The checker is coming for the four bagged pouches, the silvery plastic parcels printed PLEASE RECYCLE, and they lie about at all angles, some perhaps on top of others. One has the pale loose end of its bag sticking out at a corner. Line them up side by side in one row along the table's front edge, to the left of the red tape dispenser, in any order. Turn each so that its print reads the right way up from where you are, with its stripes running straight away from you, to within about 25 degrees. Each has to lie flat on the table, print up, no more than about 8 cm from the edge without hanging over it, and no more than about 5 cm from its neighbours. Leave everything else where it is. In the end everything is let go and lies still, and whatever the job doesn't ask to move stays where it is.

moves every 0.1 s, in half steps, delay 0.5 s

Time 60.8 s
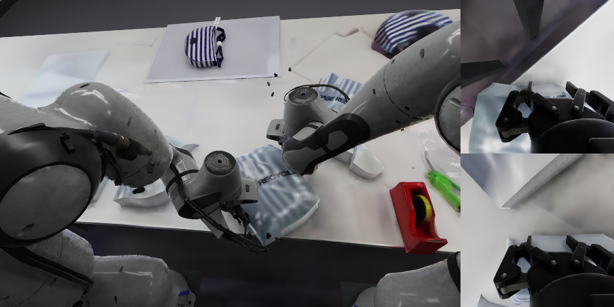C557 R526705359499600498540499408089e572556294 L472708319496600499432498573088e433545282

R428506481500538500500 L443510574503536488500
R428506483498540500500 L447510575503536488500
R428506483498540500500 L449510579503538488500
R426508483498540500500 L451512579501538488500
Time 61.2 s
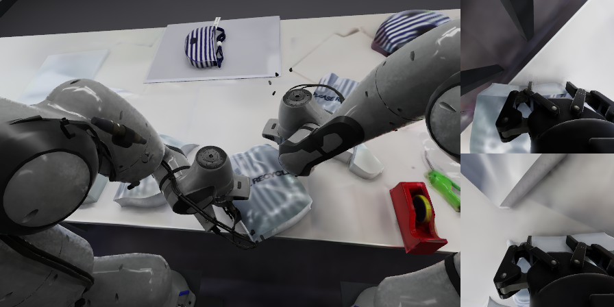C557 R522705359500600500529500404089e569557294 L464708323495600499439498579088e431545284

R426506483498540500500 L457512578501538490500
R428506483498538500500 L459512576501536490500
R438504486496532498500 L476510563501530492500e448522541
R449502487496526498500 L489508551501524492500
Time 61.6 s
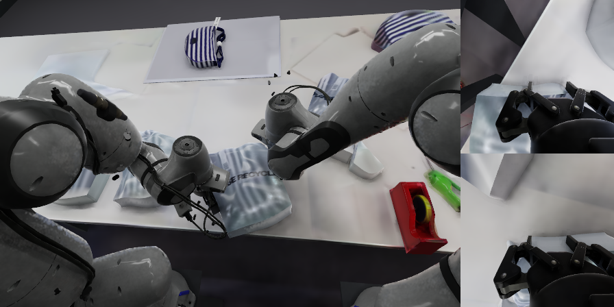C557 R513705358500600501511501401089e565557294 L450708333495600499454499589088e425546286

R465500489496516498500 L509508533499514494500
R477500492498510498500 L526508522499508494500
R485500493498506498500 L535508513499506494500
R489500493498506496500 L537508509499504494500
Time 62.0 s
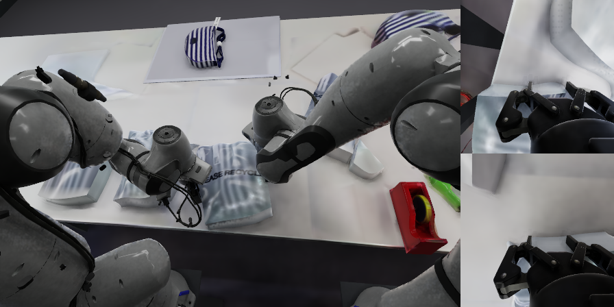C557 R504706357499600501493501400089e560558295 L438708343497600500471499596088e418547289

R487500493498504498500 L537508509501502494500
R487500493 L537508509501502494500
R487500493 L535508507501502494500
R487500493 L535508507501500494500
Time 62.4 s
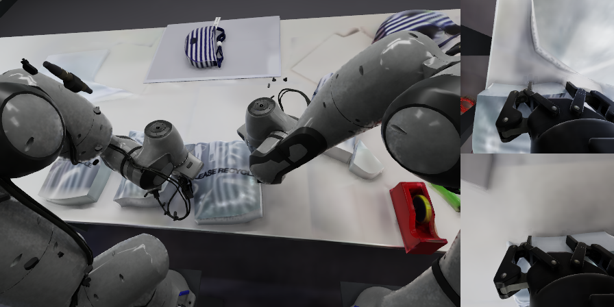C557 R500706356498600501486501401089e558559295 L433708347498600500478500597088e414548291

R485500493 L535508507501500494500
R499498494 L521506506501500494500
R513498493 L507506505501500494500
R527494493 L492502505501500494500
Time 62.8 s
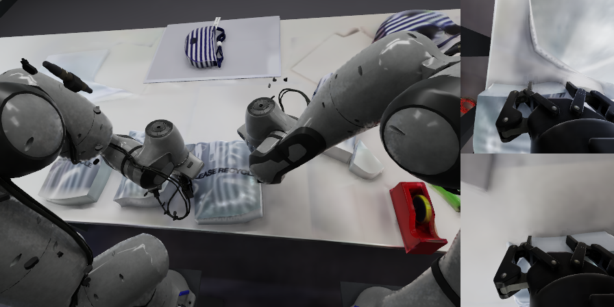C557 R500706356499600501486500401089e558559295 L433708347497600500479500598088e414548291

R540490494 L480498504501500494500
R540470494 L482476504499498494500
R537450492 L488454501
R531414489 L492416497
R529388483 L487386489
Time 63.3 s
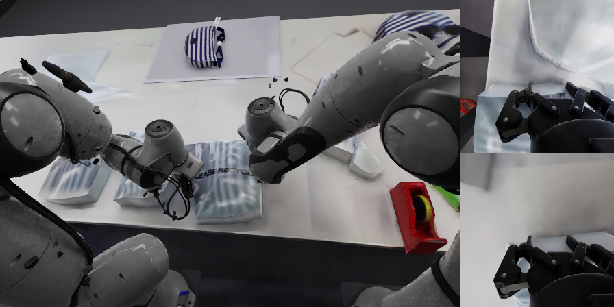C557 R500706356499600500485500401089e558559295 L433708347497600500479500598088e414548291

R528378479499496494500 L480374484503502510500e698468318
R530382477499496494500 L480364484505504512500e692482307
R540404478499496494500 L489372495507498513500e660494328
R546424481497496494500 L501386510509494513500
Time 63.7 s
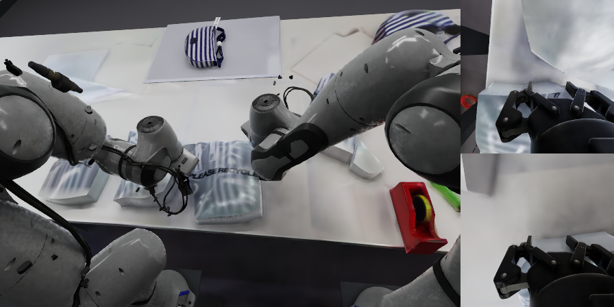C557 R502704358498600500482500402089e559558294 L432705349503600499478502598088e414547287

R563452490497498494500 L523420532507480509500
R574472497498502496500 L541450548504468504500
R593486507498506496500 L575476575500448500500
R610492514498508496500 L599492593498436496500
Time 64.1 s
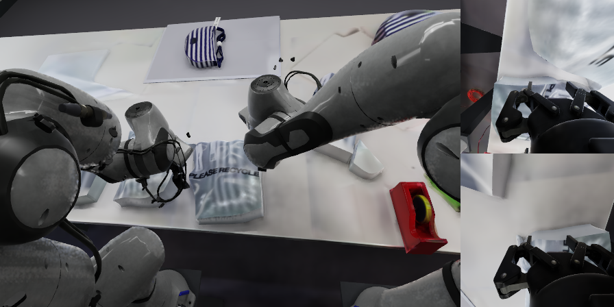C557 R502688358497600501482500402089e561551284 L432692349505600496478505597088e430542273

R589494506 L580498579497448494500
R595494509498506498500 L584502578497450490500
R568492500 L569502568497454490500
R585492506498504498500 L581500573497450490500
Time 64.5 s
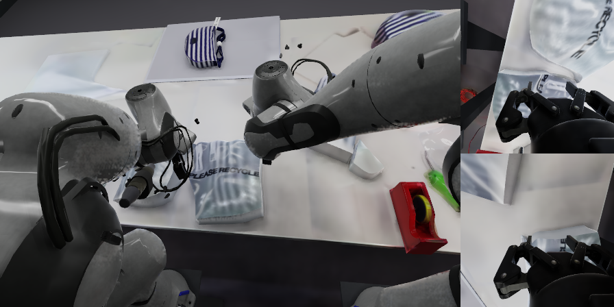C557 R507681360498600501480501402089e562548278 L436680353499600501470499595088e442543260

R566490500 L581500571499452488500
R587490510498506498500 L604500580498440484500
R568490501 L588504564496448484500e410538605
R589490510498506498500 L611510572495436488500
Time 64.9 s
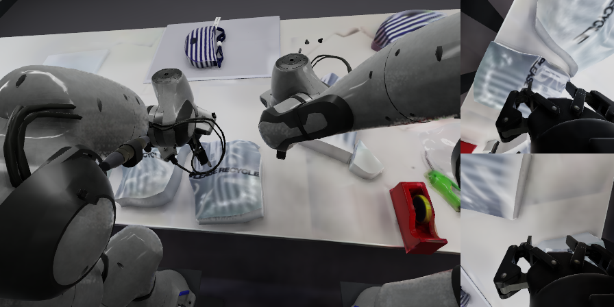C557 R519681364499600500475500403089e565547278 L447679363496600500448498585088e437543270

R610490520498508498500 L632512578493420493500
R636490531498512498500 L655510590493404495500
R655490541498516500500 L672512592493392495500
R661490547498518500500 L672518594492386497500
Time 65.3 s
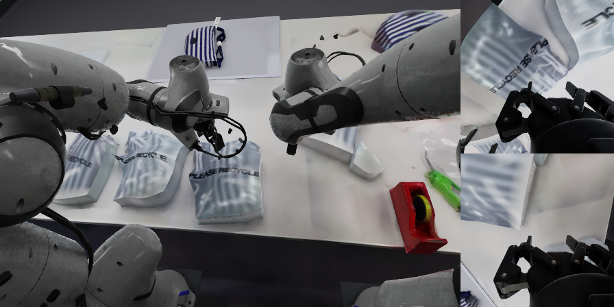C557 R528681367499600500471500404089e567547278 L457678373498600502430497572088e422545283

R661494549496518500500 L668522592492382499500
R658498551496518502500 L664526593490378499500e596596605
R654502556496516502500 L660528595492378501500
R654504558494516503500 L660528595490378501500
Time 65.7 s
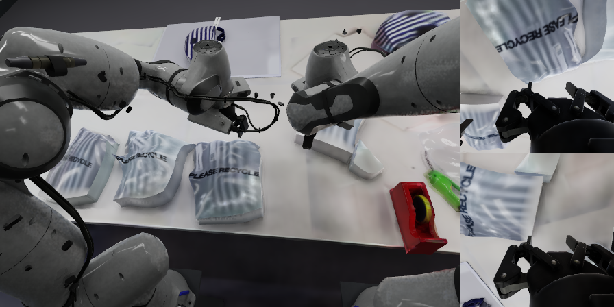C557 R543681372500600501464501407089e570547278 L476677383502600501408501540088e419551297

R642504555494516503500 L653526592490384501500
R632504552494514503500 L645526591492392499500
R609504544494510503500 L625528585492408499500
R592504535496508502500 L606530576494420501500
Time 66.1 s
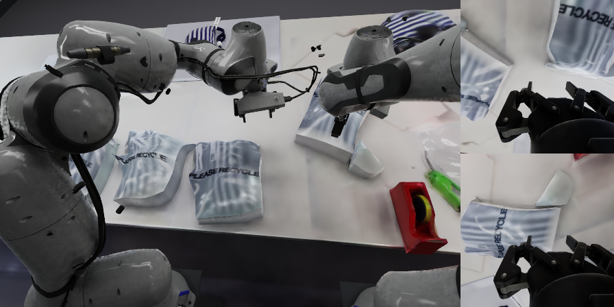C557 R567679381501600502453502412089e575549281 L501676394504600500401503483088e428561311

R567504526496504502500 L580530563494438501500
R550502517496502502500 L563528552496452500500
R529502507 L542524536498470500500
R516500500496498502500 L525522526498480500500
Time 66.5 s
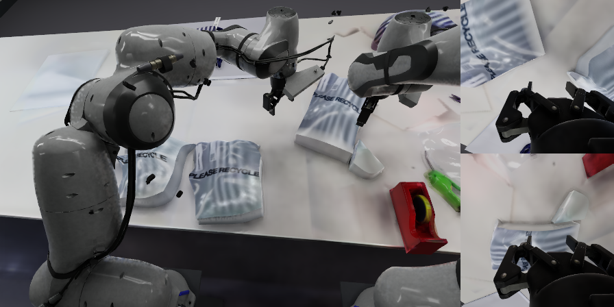C557 R589679389501600502444502417089e581552286 L523676404504600499425502434088e443574320

R510500495496496502500 L514520517500488502500
R507498493494496503500 L509518511500490502500
R507498491494496503500 L507518507500492502500
R507498491496496502500 L507518505500492502500
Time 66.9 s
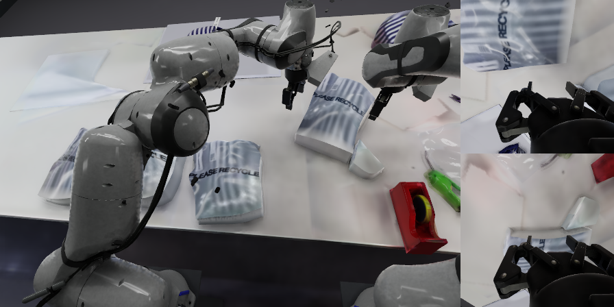C557 R599680394501600502439502420089e585555290 L534678411505600497446500416088e453587324

R507500493 L508516503
R506500495 L506512501
R504500496 L502506502
hold
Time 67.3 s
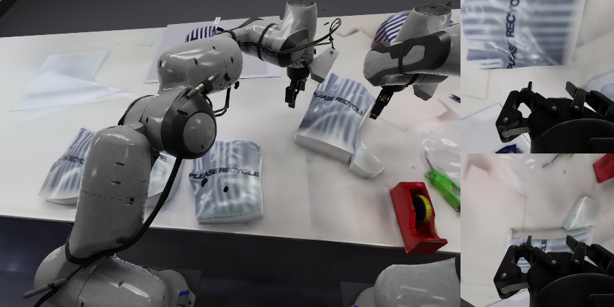C557 R600680395501600501439501421089e585556291 L536678413506600497450500413088e455591325

L496498502
L496496500
hold
hold
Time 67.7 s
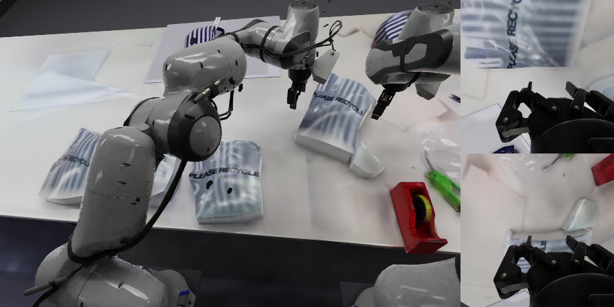C557 R601680394500600500440500420089e586556291 L537680414505600497452500412088e457593325

hold
hold
hold
hold
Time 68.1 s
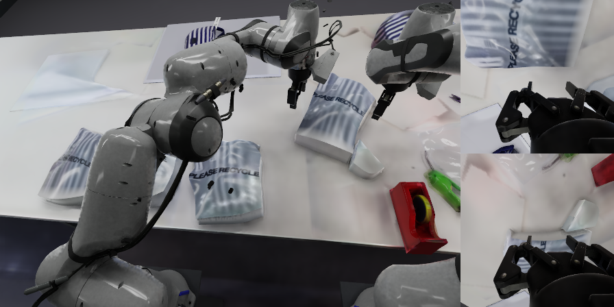C557 R601680394500600500441500420089e586556291 L537680414505600497453500412088e457593325

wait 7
R500516500 L500514496
R500532502 L500530496
R500554502 L500556496
R500572504500498500500 L502576502
R503580506 L507594509
R505582508 L507604515506498497500
R507580509 L508608517506498497500
R507576509506498495500 L510606519508500497500
R503566514506498495500 L514590519508500499500
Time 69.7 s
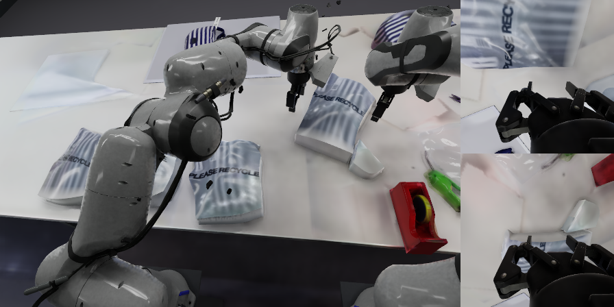C557 R601683393499600499441498420089e586557292 L536684412504600495453497412088e457594326

R499556514504498496500 L518576518510500499500
R490538521503498494500 L530550515510500499500
R481522528503498494500 L537530513510500499500
R475512535505498493500 L545516510510500499500
